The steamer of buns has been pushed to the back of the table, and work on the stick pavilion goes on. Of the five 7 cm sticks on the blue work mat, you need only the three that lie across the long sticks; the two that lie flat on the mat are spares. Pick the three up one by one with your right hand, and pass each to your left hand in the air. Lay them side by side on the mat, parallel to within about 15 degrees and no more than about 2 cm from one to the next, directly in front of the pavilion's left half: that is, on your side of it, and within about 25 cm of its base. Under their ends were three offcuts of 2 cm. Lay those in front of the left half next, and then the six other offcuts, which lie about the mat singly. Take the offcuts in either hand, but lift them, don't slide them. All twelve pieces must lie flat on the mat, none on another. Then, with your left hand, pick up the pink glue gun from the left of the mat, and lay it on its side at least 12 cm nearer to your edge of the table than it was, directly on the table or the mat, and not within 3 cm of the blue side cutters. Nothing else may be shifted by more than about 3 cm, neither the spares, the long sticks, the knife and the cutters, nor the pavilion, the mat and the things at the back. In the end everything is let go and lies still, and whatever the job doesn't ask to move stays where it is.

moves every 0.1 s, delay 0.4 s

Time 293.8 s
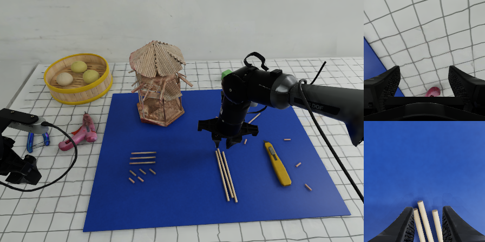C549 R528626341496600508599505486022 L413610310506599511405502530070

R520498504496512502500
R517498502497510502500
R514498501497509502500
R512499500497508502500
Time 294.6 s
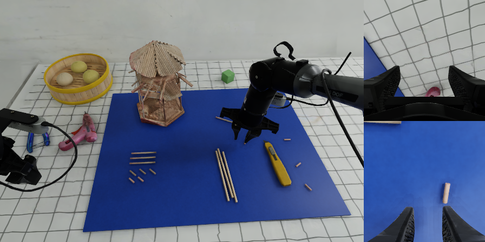C549 R541627346494600504592507462022 L413610310506599511405502530070

R506499499497505501500
R504499498498504501500
R502499497498503501500
R502499497498503501500
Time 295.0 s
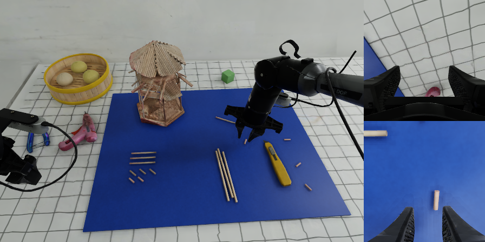C549 R543627347494600503590507458022 L413610310506599511405502530070

R502499498498503501500
R502499498498502501500
R502499498
R501499498
hold
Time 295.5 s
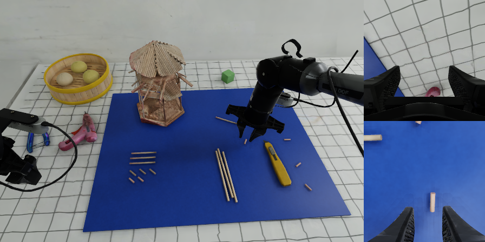C549 R544626347493600503590507456022 L413610310506599511405502530070

hold
hold
hold
R501501501502500497500
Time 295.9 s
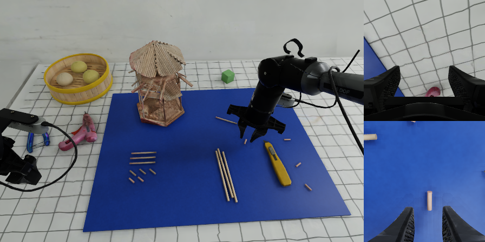C549 R545627346493600501589507455022 L413610310506599511405502530070

R501502502504500494500
R501509503507500489500
R501516503509500486500
R500517504507499489500
R499517504505499494500
R499513503503498497500
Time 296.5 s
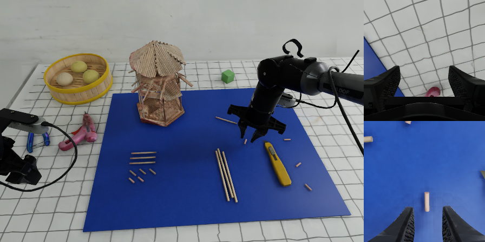C549 R545627346496600502588505453022 L413610310506599511405502530070

R500510502
R500507501
R499506501
R499506501
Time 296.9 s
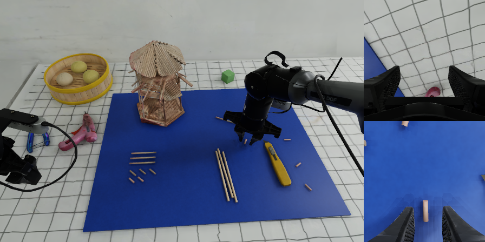C549 R545630346506599508588499452022 L413610310506599511405502530070

R499505502
R499504501
R499503500
R499502500500499500478
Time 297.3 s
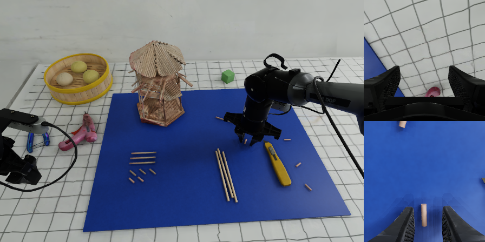C549 R546631347506599509588499452022 L413610310506599511405502530070

R500501500500500500478
R500501499499500500492
hold
hold
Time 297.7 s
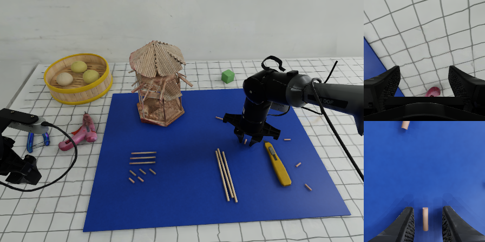C549 R545632347507599510589498454015 L413610310506599511405502530070

hold
R501493500
R500485500
R500476500
R499470500
R499474500
R498480500
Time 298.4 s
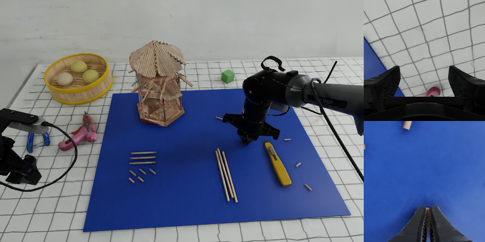C549 R545632347507599510589498454003 L413610310506599511405502530070

R498487500
R498489500
R498489500
R498489500
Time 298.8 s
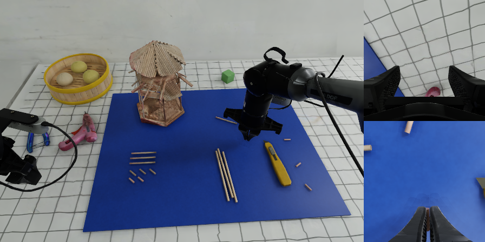C549 R546627347508599509588497453003 L413610310506599511405502530070

R498491500
R498494500
R499498500
hold
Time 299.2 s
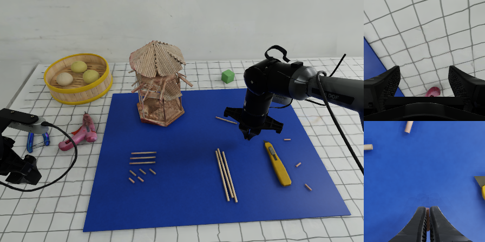C549 R545626347508599509589497454003 L413610310506599511405502530070

hold
hold
R492499497501495500498
R483499493501490500498
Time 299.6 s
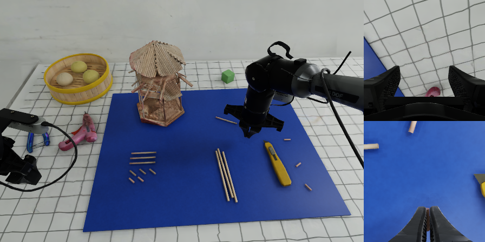C549 R545624347507599510589498454003 L413610310506599511405502530070

R472499488501484500498
R465500484501480499498
R463501483502478499498
R462501483502478500498
R462501485503477500498
R462500486503477500498
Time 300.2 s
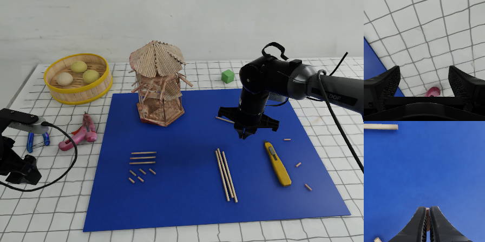C549 R539623345506599511593498464003 L413610310506599511405502530070

R461500486503477500498
R460500487503477501498
R459500487504477501498
R459502487503477501498
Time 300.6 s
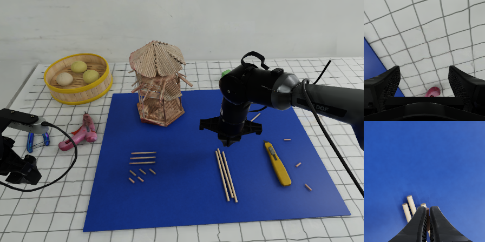C549 R525623337503599513600498492003 L413610310506599511405502530070

R459504486502478501498
R459505486502478501498
R459505485502478501498
R459505485502477501498
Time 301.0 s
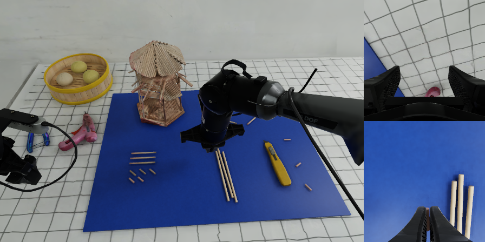C549 R513621332498599516598499518003 L413610310506599511405502530070

R459505485502477501498
R460506484501477500498
R461509483501478500498
R465511484500480500498
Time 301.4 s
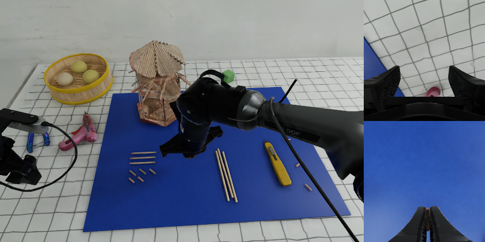C549 R501620327493598517592499539003 L413610310506599511405502530070

R475511487500485499498
R482515491500489499498
R486518493500491499498
R488520495500493499498
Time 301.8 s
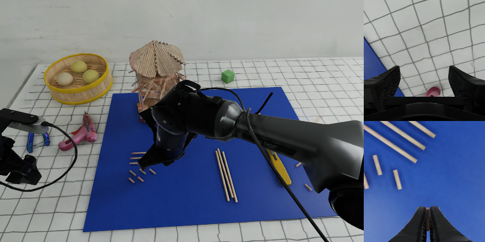C549 R486620322486598517577500564003 L413610310506599511405502530070

R488518496500494500498
R488515497500495501498
R490514499500497502498
R493514500
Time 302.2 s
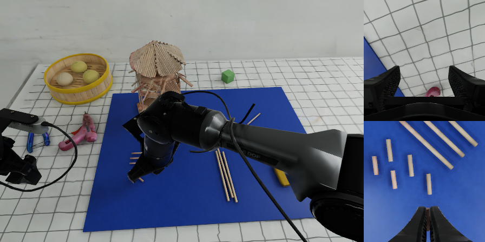C549 R482624319486598514569499572003 L413610310506599511405502530070

R495515501
R496516501
R497517500
R498514500
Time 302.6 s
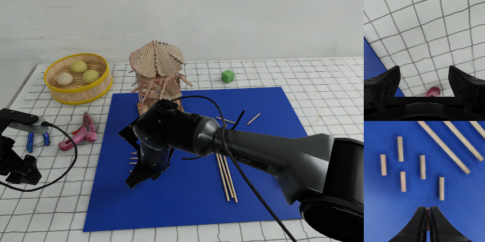C549 R480626318485598513566500575003 L413610310506599511405502530070

R499512500
R499510500
R498510500
R498509500
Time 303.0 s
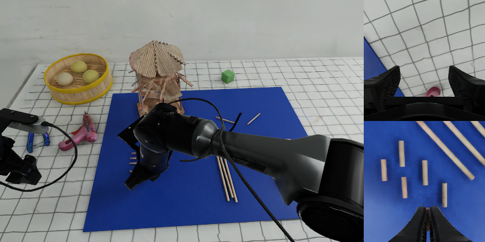C549 R479628318484598514566500575003 L413610310506599511405502530070

R498509500
R499508500
R500505500
R500502500
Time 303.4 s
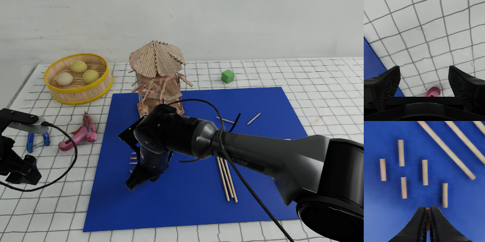C549 R479629318484598514566500575003 L413610310506599511405502530070

hold
hold
hold
R500500500500500500514
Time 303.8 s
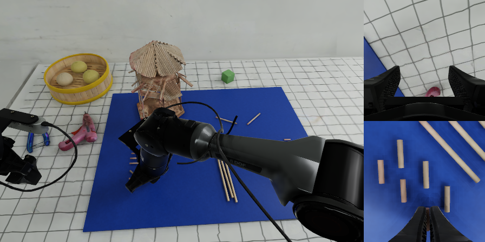C549 R479631318484598514566500575003 L413610310506599511405502530070

R500500500500500500508
hold
hold
hold
hold
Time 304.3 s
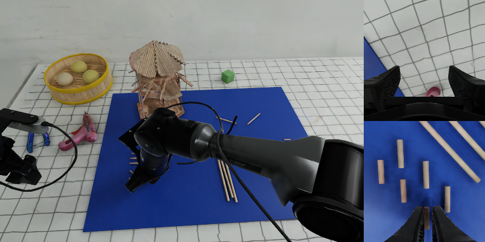C549 R479631318484598514566500575009 L413610310506599511405502530070

hold
R501490500
R502481500
R515476501500508499500
R528472502499514498500
R539477503498521498512
R546485506498524497512
